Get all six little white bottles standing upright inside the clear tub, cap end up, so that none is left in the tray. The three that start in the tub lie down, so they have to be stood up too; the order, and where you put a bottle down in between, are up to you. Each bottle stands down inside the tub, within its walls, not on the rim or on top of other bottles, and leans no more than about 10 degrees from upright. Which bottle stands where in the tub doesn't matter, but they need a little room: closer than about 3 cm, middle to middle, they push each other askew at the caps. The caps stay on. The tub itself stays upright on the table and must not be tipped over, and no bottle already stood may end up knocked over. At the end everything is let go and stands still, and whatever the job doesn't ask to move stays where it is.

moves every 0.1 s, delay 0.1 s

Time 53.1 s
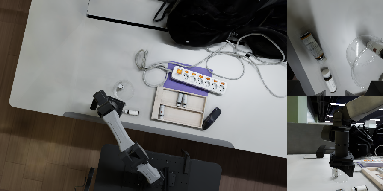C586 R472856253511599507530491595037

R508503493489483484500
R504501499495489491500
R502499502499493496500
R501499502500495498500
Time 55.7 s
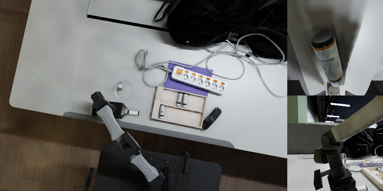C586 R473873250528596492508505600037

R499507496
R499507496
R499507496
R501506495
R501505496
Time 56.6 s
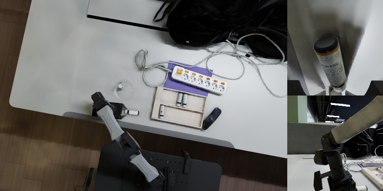C586 R473875249526596491508507599037

hold
hold
R500499501500500500476
R500499501500500500476
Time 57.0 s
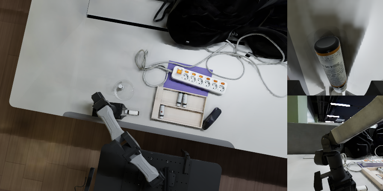C586 R473875249526596491508507599030

R500499501500500500489
R500499501501500500494
R499499501501500500494
R500499501500500500494
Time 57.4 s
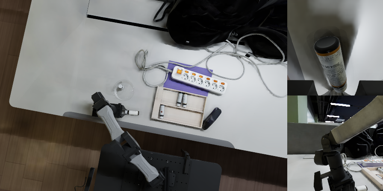C586 R473875249526596491508507599018

R500494502501500500504
R499489503502500501500
R497477505507503505500
R496465507512506508500
R494454510521514516500
R492446514528522523500
R496444514530529528500
R501447510529533531500
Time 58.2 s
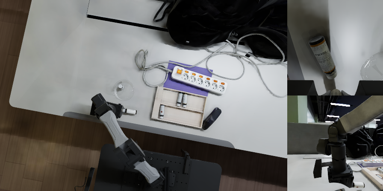C586 R468864254505599514524485596018

R504451505526534533500
R504452501524533535500
R504449498523531539500
R504446495523529541500
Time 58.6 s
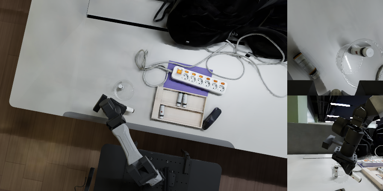C586 R468851257479585548561473575018

R506445491521526542500
R507447488520523542500
R507459487514517534500
R507470487509512526500
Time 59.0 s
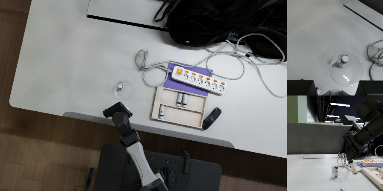C586 R470835256463557574585488552018

R504482491503507516500
R504489494501504510500
R503491498501503506500
R504491498502502504500
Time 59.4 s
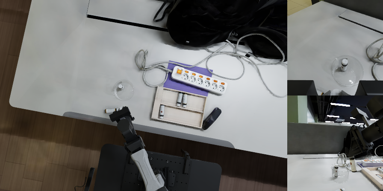C586 R470833254460552576588497548018

R504489499502502503500
R505489499502502503500
R504490499502501502500
R503495499
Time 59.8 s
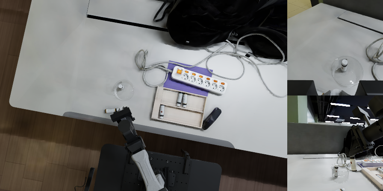C586 R471830254460549577589499546018

hold
R500502499
hold
hold
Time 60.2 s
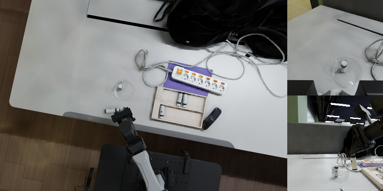C586 R471830254460549578589499546018

hold
R498500507502501501500
R496500513504501501500
R492502529509503503500
R490509541512505504500
R490517546512507504500
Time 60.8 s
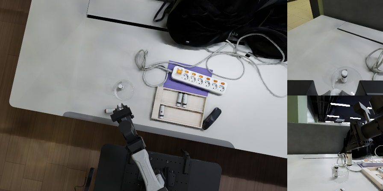C586 R467826263457534584589499546018

R493523545512508503500
R496534536507508501500
R498543527502506499500
R500553516496504497500
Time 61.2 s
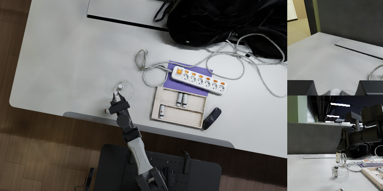C586 R463832276460520590591498541018

R500556510494503496500
R500553506493502496500
R500549505494501497500
R500539503495501497500
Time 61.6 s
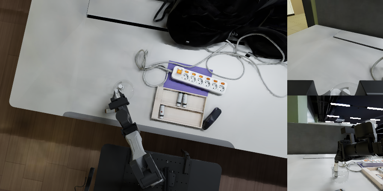C586 R462847278462526589591498540018

R500532502496501498500
R501523502498501498500
R501518502
R501515501
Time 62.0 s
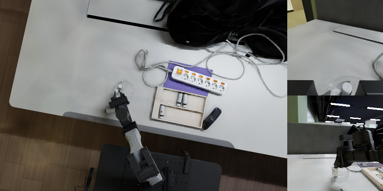C586 R462853279462528588591498540018

R501514500
R502513500
R502512500
R501512500
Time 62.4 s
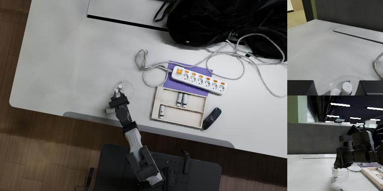C586 R462853279462528588591498540018

R501512501
R501510500
R501505501
hold
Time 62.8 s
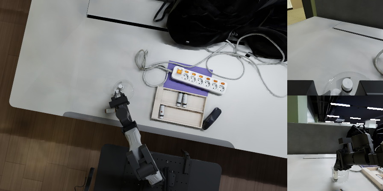C586 R462856278462530588592497540018

hold
hold
hold
hold
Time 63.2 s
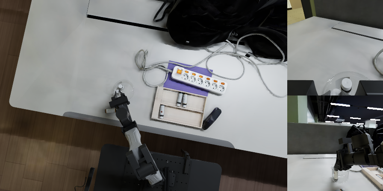C586 R462856278463530588592497540018

hold
R499498500500500500514
R499498500500500500512
R499498500500500500508
R499498500
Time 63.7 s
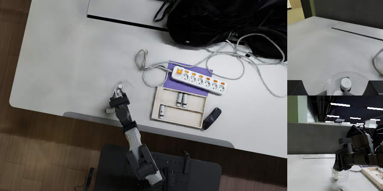C586 R462856278463530588592497539029

R499498500
R499498500
R499498500
R498493501501499501500
R498488502502499502500
R498471502505499503500
R498453503508500505500
R496444501506500511511
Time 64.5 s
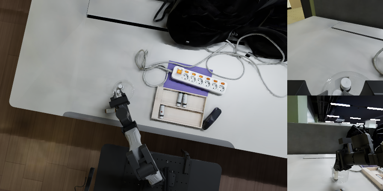C586 R462854278463529588592497539029

R494443499501501517511
R491464493488502526505
R489480489478504534500
R489487485471507540500
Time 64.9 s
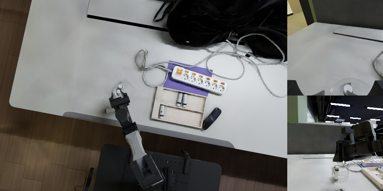C586 R461846276462532587592511537041

R487487483467510543500
R486482482466514543500
R486477483466517543500
R487481484465521540500
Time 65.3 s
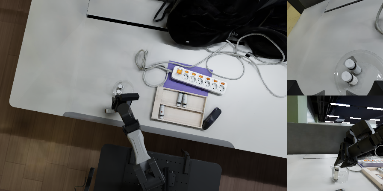C586 R461850267460556572584554505040

R489488484464523537500
R491494485463525534500
R493499486461527531500
R495503488460530528500
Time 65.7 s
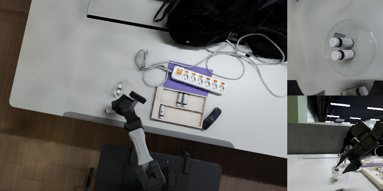C586 R460852259459572555562567459040

R496507488459531526500
R498508489459532522500
R499505491460533520500
R498500497470528516500
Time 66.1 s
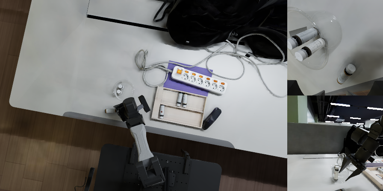C586 R461857252460586531533545417040

R498497501478523513500
R498496504487515509500
R499496506493509506500
R499496506496505504500
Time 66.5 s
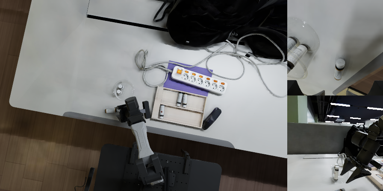C586 R461857251458588524516533407040

R500497505497504503500
R500498505498503503500
R500498505498503503500
R500498504499502502500
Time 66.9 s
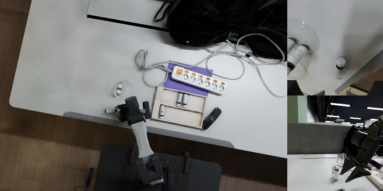C586 R461857252457587523512531406040

R500498502
hold
hold
hold
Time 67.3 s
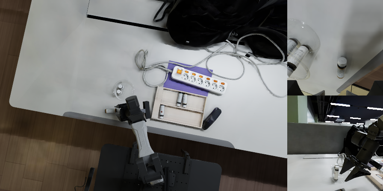C586 R461856253456587523511530405040

R501506501499500499500
R501512501
R501525501496500498500
R502535501495500497500
R502537501495500497500
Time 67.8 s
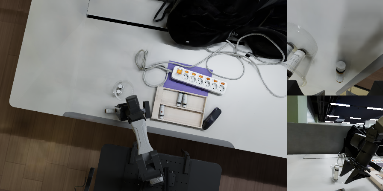C586 R461863253458589519511526404040

R501534502497500498500
R501525502499500498500
R501520501
R502514500499500498500
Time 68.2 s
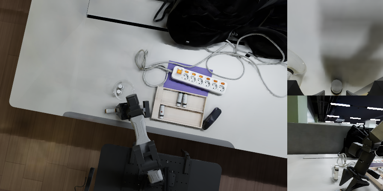C586 R461872253459590515511522403040

R502511499
R502508499
R502504500
R501503501
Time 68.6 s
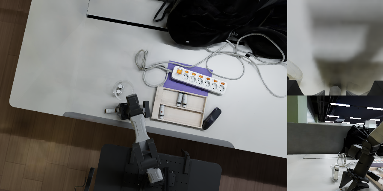C586 R461874253459590514511521403040

R502503501
R502503501
R501503501
R501503501
R501502500
hold
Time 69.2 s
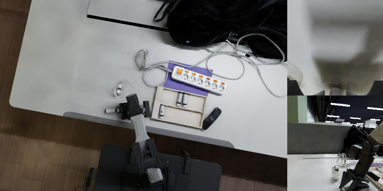C586 R461874253460590515511521403040

hold
hold
R500500499500500500472
R500500499500499500472
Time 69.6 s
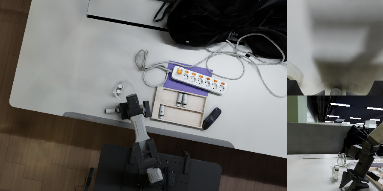C586 R462874253460591515511521403026

R500501498500499500486
R500501498500500500495
R500500498500500500495
R500501498499500500495
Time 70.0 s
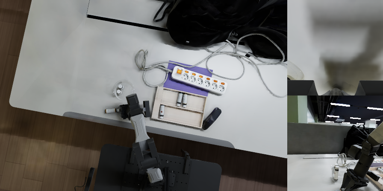C586 R461874254460590516511522403018

R500496498500500501505
R499492499501500501500
R500479500506497501500
R500467501510494500500
R502458502519485497500
R504454503527477494500
R508459501532469489500
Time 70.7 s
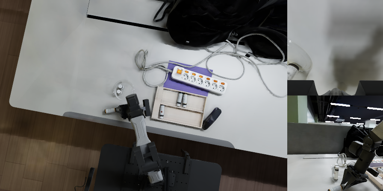C586 R462866255460588524521534408018

R511466499535465485500
R514469500536463481500
R516470500537463478500
R518469502537464476500
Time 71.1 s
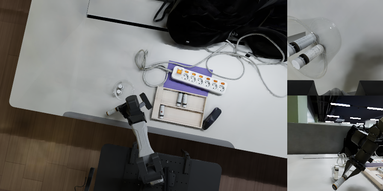C586 R465858256460583538550555433018

R519469502536464474500
R521468503536465471500
R523468504536466469500
R526465505535468466500
